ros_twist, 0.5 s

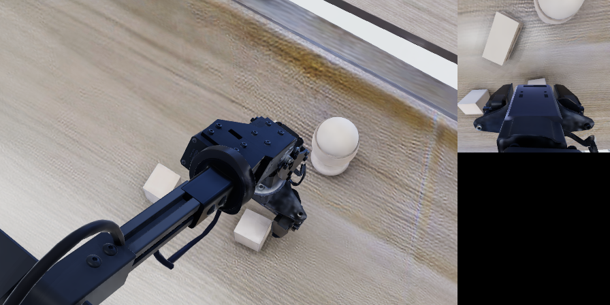R 291 -30 53, -1 1 -100, -9 -100 -1, 55. Camera 82 -123 750, 33 20 -93, 52 -86 0

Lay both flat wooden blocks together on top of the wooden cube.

twist: {linear: {x: 0.113, y: 0.065, z: -0.011}, angular: {x: 0.02, y: -0.03, z: -0.93}}
gripper: {position: 0.056}
